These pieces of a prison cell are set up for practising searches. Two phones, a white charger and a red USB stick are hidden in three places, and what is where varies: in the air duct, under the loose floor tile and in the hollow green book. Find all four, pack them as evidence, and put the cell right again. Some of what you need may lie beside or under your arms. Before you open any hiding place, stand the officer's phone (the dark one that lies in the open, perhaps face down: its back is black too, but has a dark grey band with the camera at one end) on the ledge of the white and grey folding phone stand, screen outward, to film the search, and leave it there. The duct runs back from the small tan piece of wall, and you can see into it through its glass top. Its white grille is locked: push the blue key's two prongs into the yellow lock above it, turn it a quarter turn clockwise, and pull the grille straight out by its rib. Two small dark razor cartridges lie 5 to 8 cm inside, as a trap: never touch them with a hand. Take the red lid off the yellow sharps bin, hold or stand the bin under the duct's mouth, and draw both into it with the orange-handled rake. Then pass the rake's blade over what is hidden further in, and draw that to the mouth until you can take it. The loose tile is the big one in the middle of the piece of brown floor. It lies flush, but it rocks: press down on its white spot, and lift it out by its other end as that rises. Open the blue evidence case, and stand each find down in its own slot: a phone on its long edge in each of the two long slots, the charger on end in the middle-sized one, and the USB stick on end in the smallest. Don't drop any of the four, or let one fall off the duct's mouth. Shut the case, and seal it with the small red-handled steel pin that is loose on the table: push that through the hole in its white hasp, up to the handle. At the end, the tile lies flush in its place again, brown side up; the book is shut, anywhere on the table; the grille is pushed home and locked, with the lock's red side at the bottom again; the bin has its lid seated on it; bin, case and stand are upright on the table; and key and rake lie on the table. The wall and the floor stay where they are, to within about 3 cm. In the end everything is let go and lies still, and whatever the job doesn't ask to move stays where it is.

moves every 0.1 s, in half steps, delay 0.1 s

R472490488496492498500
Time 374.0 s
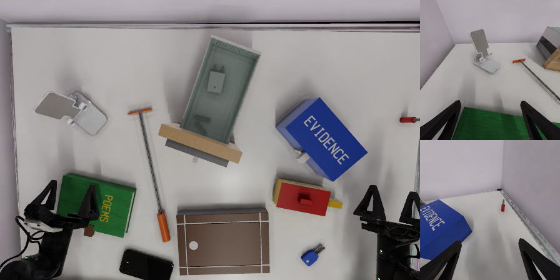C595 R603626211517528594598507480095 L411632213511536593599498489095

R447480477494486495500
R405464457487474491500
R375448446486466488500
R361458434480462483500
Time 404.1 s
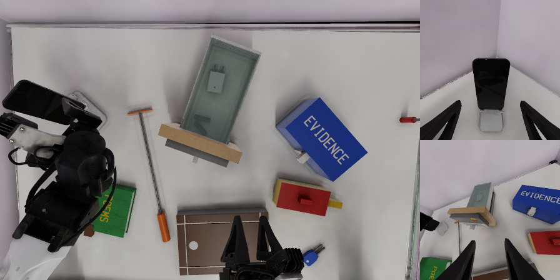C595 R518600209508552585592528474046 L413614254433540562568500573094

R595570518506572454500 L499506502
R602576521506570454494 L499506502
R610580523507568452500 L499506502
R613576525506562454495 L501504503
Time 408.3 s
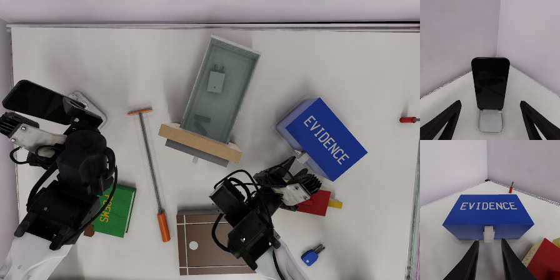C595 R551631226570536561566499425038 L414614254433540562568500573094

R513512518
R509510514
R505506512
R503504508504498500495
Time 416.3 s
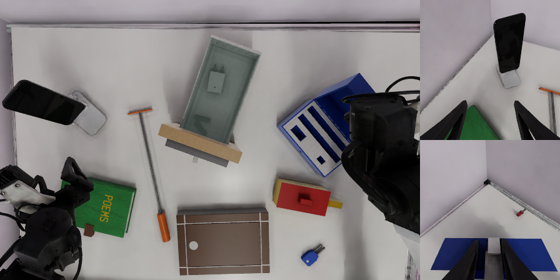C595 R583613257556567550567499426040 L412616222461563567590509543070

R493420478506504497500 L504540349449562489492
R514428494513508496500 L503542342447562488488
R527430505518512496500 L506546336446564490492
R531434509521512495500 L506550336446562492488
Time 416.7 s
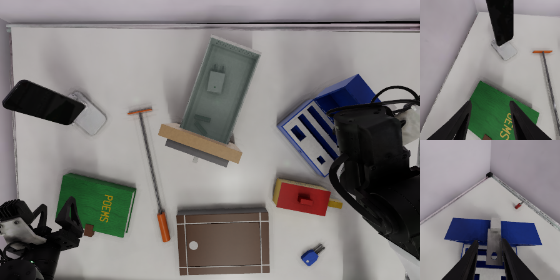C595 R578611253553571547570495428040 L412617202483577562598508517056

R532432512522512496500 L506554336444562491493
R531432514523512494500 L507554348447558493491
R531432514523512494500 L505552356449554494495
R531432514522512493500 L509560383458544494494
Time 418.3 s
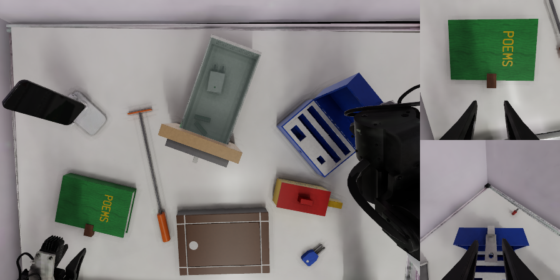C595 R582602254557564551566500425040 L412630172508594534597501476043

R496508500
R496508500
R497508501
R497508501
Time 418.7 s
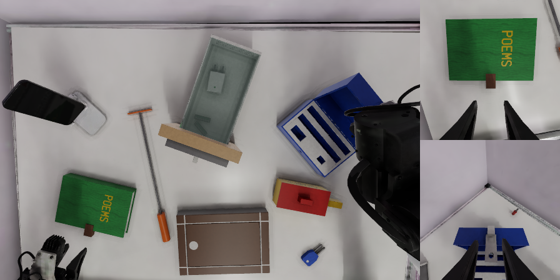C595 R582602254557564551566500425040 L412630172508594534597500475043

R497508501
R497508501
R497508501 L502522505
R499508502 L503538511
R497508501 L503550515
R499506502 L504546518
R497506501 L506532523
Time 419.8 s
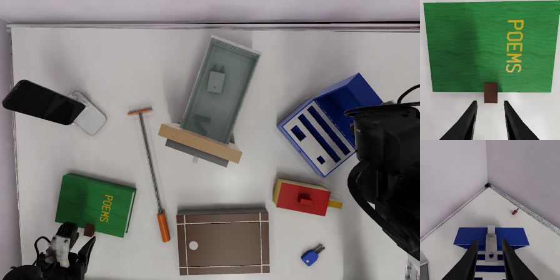C595 R581602254557565551566500425040 L413641175508594532597500475043

R500506500 L503518511
R500504500 L502518510
R500504500 L503512508
R500504500 L502506505
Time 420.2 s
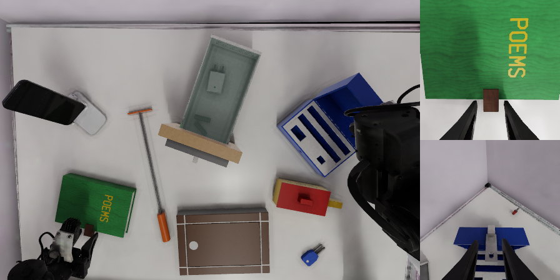C595 R581602254557565551566500425040 L413643176508594533597500475043

R500504500 L503502504
R500504500 L502502501500500500495
R500504500 L502502501500500500495
R500504500 L502502501500498500494
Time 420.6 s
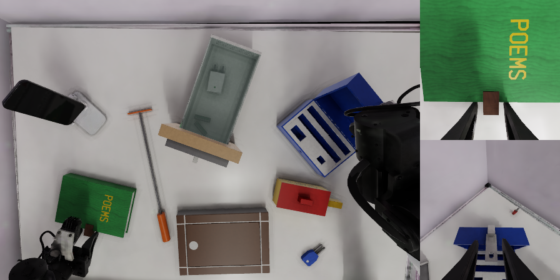C595 R581602254557565551566500425040 L413644176508594533597500475038

L502502501500500500494
R500504500 L500500500500498500494
R500504500 L499500502500498500494
L500500500500498500494
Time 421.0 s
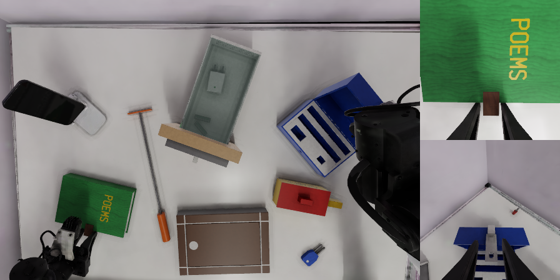C595 R581602254557565551566500425040 L413644176508594533597500475031

L500500500500498500494
R502504501 L499500502500498500494
L500500500500498500494
L500500500500500500494
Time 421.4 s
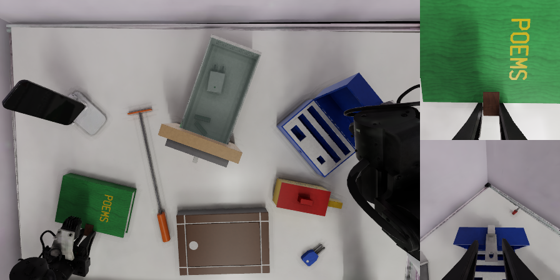C595 R581603254557565550566500425040 L413644176509594533597500476023

L499498502500500500494
L497498501502500501494
L497498501502500501495
L499498502502500501495
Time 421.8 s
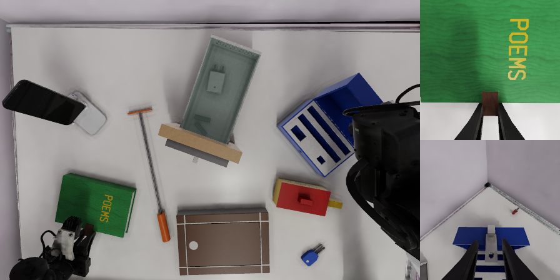C595 R581603254557565550566500425040 L413644176509594533597499476022

L497500501502500501507
L497498501
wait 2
L500472500
L500444500
L502406510500500500508
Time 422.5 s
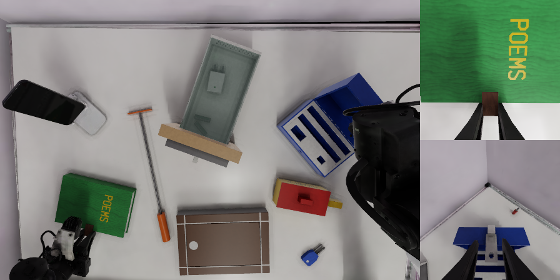C595 R581603254557565550566500425040 L413643176509594533597500476022

L505378521
L509368539
L513370552
L519382568
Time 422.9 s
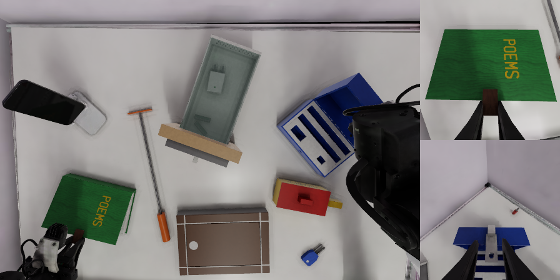C595 R581603254557565550566500425040 L414625180509594534597500476022

L519398575
L521422576
L521432581
L519444571
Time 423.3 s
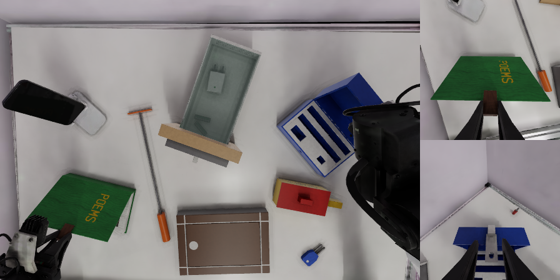C595 R581603254557565550566500425040 L416613192509594532597500476022

L519454575
L521460581
L521464581504500500500
L524472589506500501500
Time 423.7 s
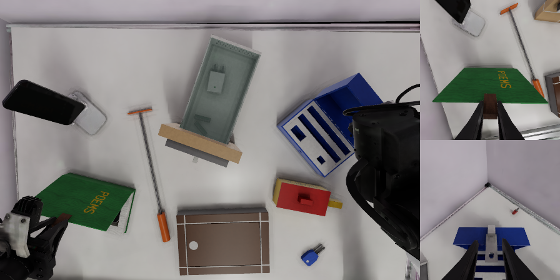C595 R581603254557565550566500425040 L419608203509595531597499476022

L524482589
L522486584
L524498589
L522508588
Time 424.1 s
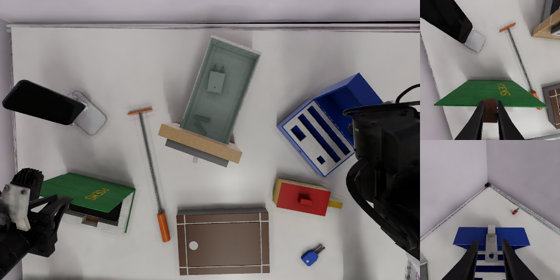C595 R581603254557565550566500425040 L422607215508594533597500476022

L521512581
L519524575
L518528566
L517532558
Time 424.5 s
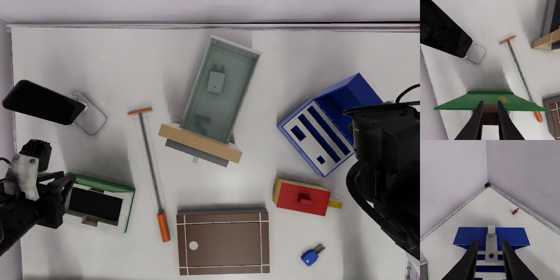C595 R581603254557565550566500425040 L425610226509594533597500476022

L512526542
L509526534
L508524524
L508526524
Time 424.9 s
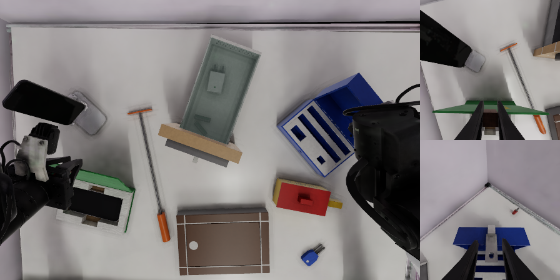C595 R581603254557565550566500425040 L426613232509593535597500476022

L506524519
L505522516
L505522512
L504524513
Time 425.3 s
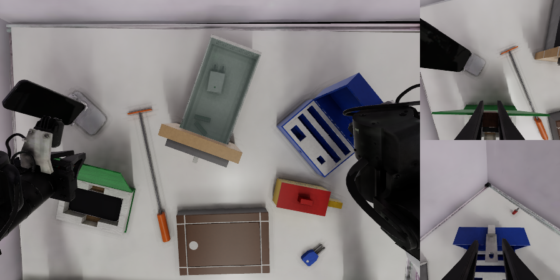C595 R581603254557565550566500425040 L426614234509593535597500476022

L506528514
L506528514
L504524509
L503520504
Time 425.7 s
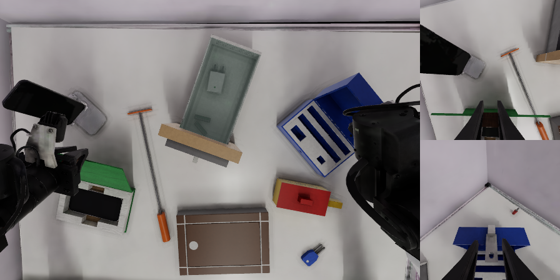C595 R581603254557565550566500425040 L427617237509593536597500476022

L502516501495500502500
L503516499495500502500
L503516499495500502500
L501514498495500502500
L500512496
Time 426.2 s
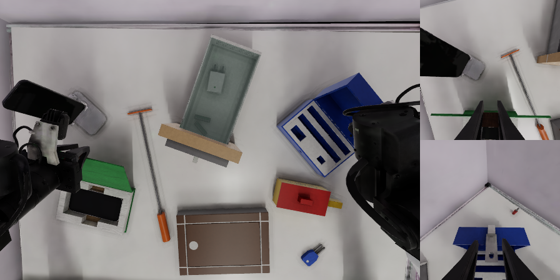C595 R581603254557565550566500425040 L427618238509593536597500476022

L499508493
L500506491
L500506491
L500506491
L500504491
L499504493
L499504493
L501504494
L499504493
L501504494
L501504494
L501504494
L501504494
L501504494
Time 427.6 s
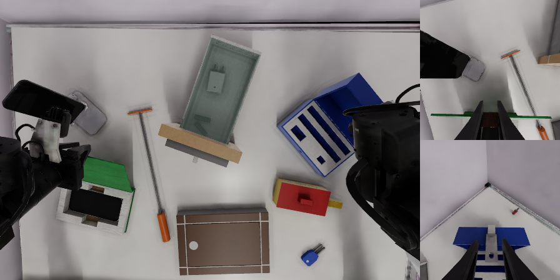C595 R581603254557565550566500425040 L427618238508593536597501476022

L501502494
L501504494497500501524
L501504494497500501524
L500500500500500500517
L501494512506500497500
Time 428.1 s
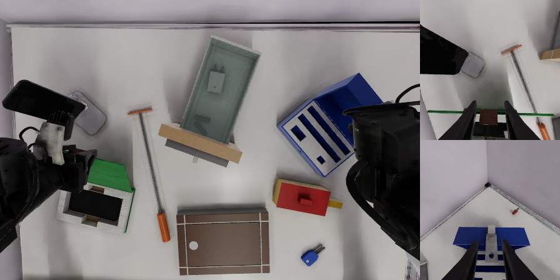C595 R581603254557565550566500425040 L427619236507594532597501476045

L501494512505500496500
L502494510
L501494507
L498494508
L502466514
L502436522
L503390511501512503505
L499352497501524507505
L490372454493542514511
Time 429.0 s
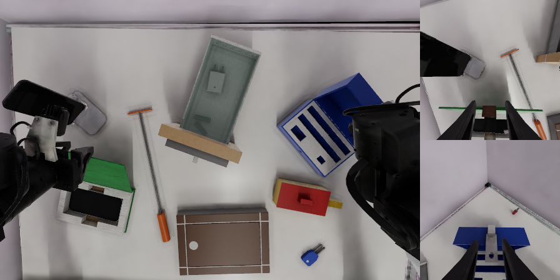C595 R581603254557565550566500425040 L428608239507594533597502474049

L482412418484556521509
L474488390475566527513
L473518382477572526508
L472530384484576521513
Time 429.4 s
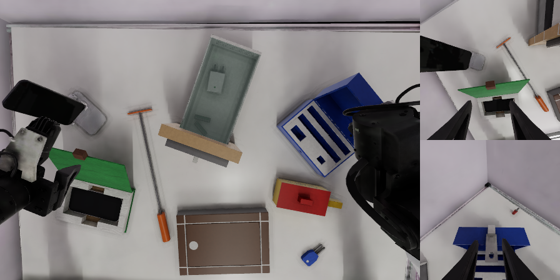C595 R581603254557565550566500425040 L425606227503598518586506450064

L475528397494578515508
L478532416502578510513
L482542430505578507508
L485544443505574503511
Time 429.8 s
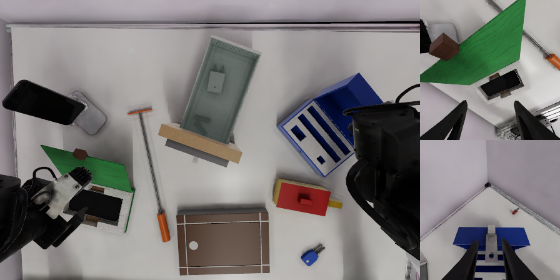C595 R581603254557565550566500425040 L420617206500600501564501423079

L486542450506568501506
L489524465510558498507
L491510475513550498500
L495494488513540496500
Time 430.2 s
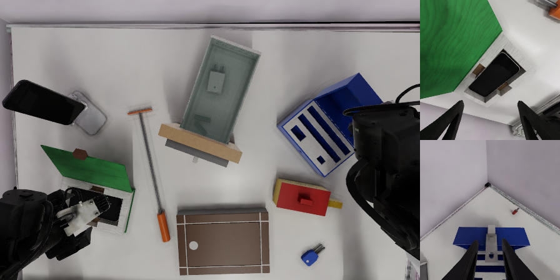C595 R581603254557565550566500425040 L418628195498600495540496409087

L496486495513532496500
L499480506513522496500
L499478511513514496500
L500476513513508496500
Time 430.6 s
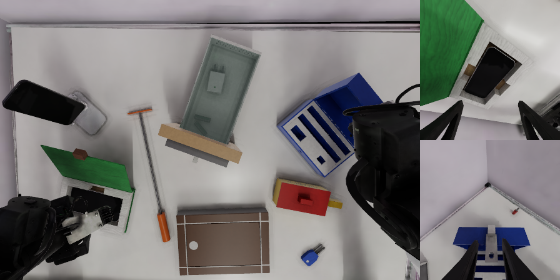C595 R581603254557565550566500425040 L417629193498600495530496405087

L500476513513506496500
L500476513513504498500
L500474513513504498500
L501476512513502498500
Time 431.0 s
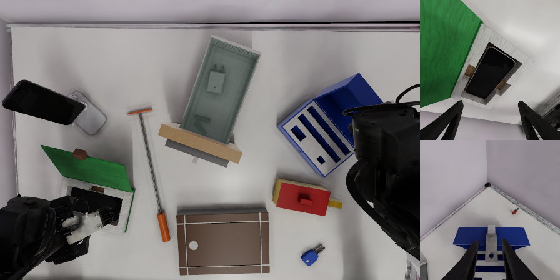C595 R581603254557565550566500425040 L417628193499600497528498404087

L500484509508502497500
L499494506
hold
L502504501
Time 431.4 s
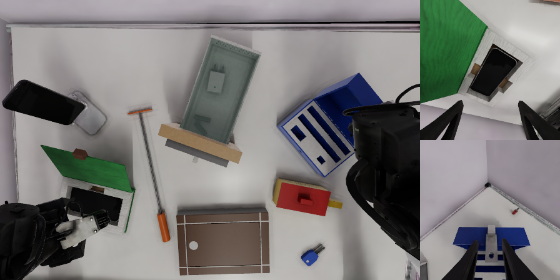C595 R581603254557565550566500425040 L417625194500600502527502404087

L502504501
L502504501
L502504501
L502504501
L502504501
L502504501
L502504501
L502504501
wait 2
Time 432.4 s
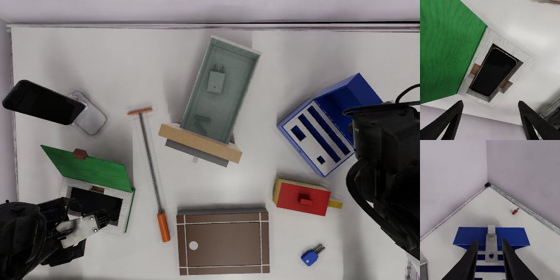C595 R581603254557565550566500425040 L417626194500600501527501404087

hold
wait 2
L501498503502510496500
L501500503501520489500
L499502502500538482500
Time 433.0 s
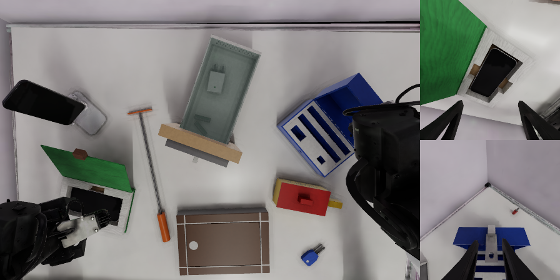C595 R581603254557565550566500425040 L417626194501600501524500403087

L497504501501550476500
L499506497500560473500
L503508495501564471500
L506510492500562473500
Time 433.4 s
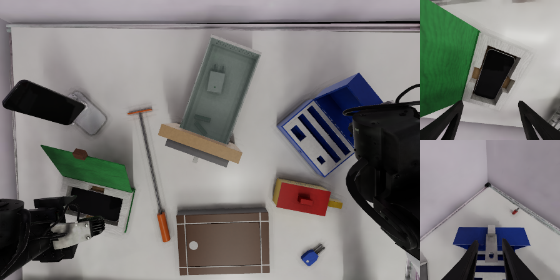C595 R581603254557565550566500425040 L416626196512599500503500400087

L507510490500556475500
L507520490498546478500
L507530490499538481500
L507534490498526487500
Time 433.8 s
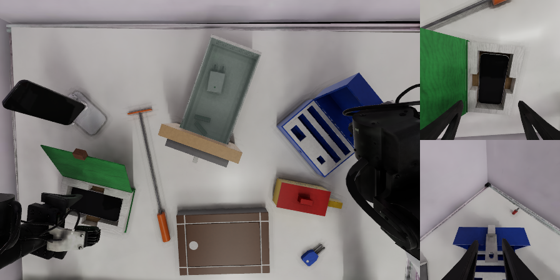C595 R581603254557565550566500425040 L416629196521598496480500402087

L505536491500516491500
L505528487498508495500
L503522486496504495500
L500514487
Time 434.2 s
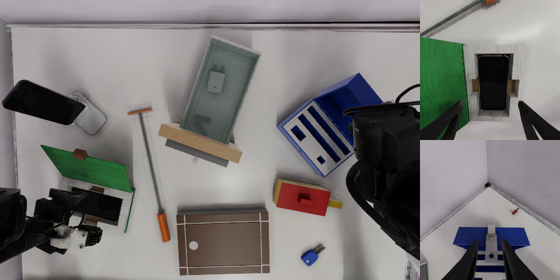C595 R581603254557565550566500425040 L416632196524597496475503403087

L501512485
L499510484
L501510485
L499508484
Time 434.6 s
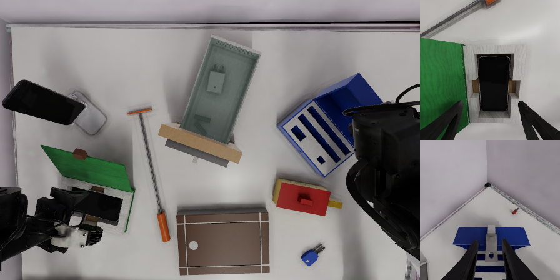C595 R581603254557565550566500425040 L416632196524597496474502403087

L500506487
L500504491
hold
hold
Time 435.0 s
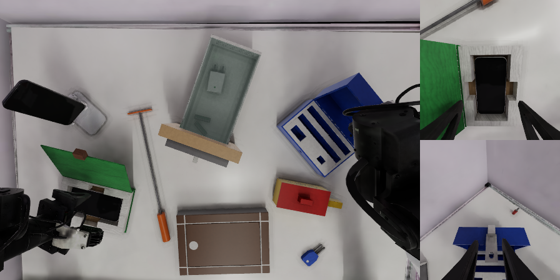C595 R581603254557565550566500425040 L417633195525597494474501403087

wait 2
L500520500
L501538503
L501550503
L502542510
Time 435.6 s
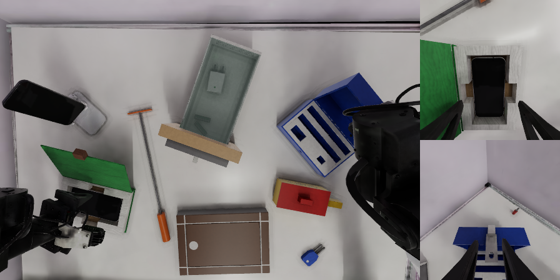C595 R581603254557565550566500425040 L416637193525596492474499403087

L502532513
L502524517508500502500
L502524513506500501500
L502526510
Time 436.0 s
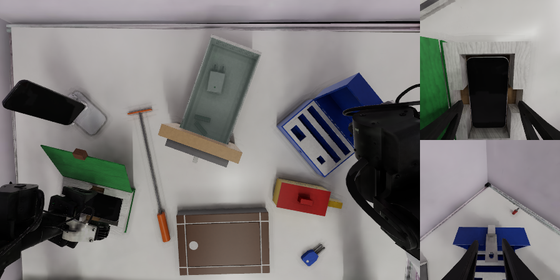C595 R581603254557565550566500425040 L416642194525597493474500403087

L502524510
L502524510
L503522508
L501520507
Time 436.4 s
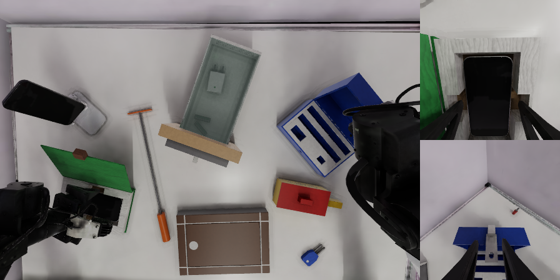C595 R581603254557565550566500425040 L417645194525597493474500403087

L501514507
L503508508
L501504507
L502502505
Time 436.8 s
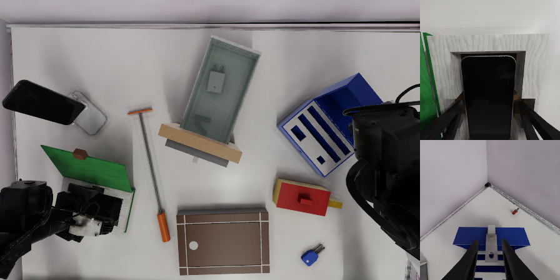C595 R581603254557565550566500425040 L417646194525597494474500403087

L502502505
L502502505
L501502503
hold
hold
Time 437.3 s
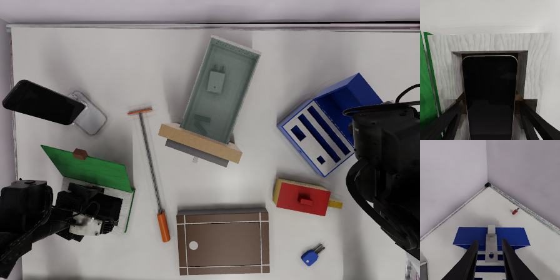C595 R581603254557565550566500425040 L417647195525597494474501403087

hold
L499500502502500501471
L499500502502500501471
L499500502502500501481
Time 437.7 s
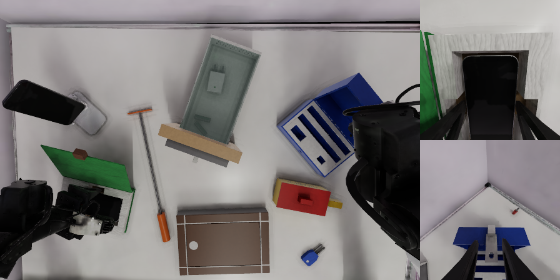C595 R581603254557565550566500425040 L417647195525597494474501403071

L497500501502500501489
L497500501502500501489
L497500501502500501489
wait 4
R487474482506496501500 L498486499
R474450464512492504500 L498470499
R454414429522484509500 L500456500
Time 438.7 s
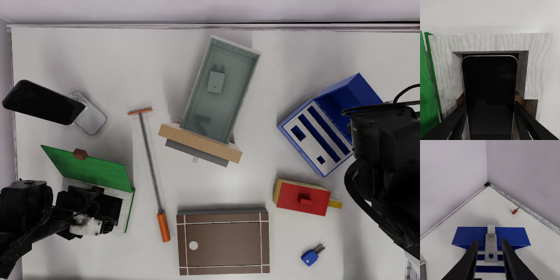C595 R582607252558566547566495425040 L417647195525597494474501403071

R429356411541476517500 L499442502
R408338391556470522500 L504412502500498500490
R399346387562468528500 L510386507501496498490
R402394381559468526500 L559378517494480486490
